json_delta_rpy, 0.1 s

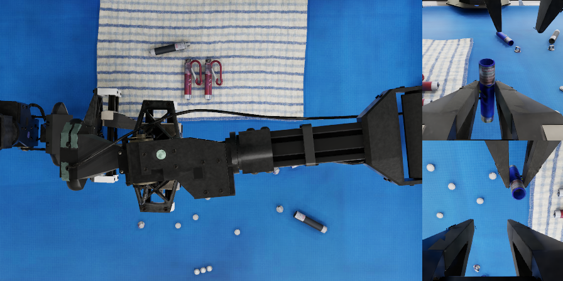R -43 49 123, 1 -3 -100, 100 -5 1, 27. L -16 71 70, -5 -100 -1, -100 5 0, 12. Camera -20 -14 860, 0 -1 -100, -2 -100 1

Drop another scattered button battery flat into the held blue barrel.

{"right": {"position": {"x": -9.4, "y": -6.4, "z": -9.1}, "grip": 0.47}, "left": {"grip": 0.00}}
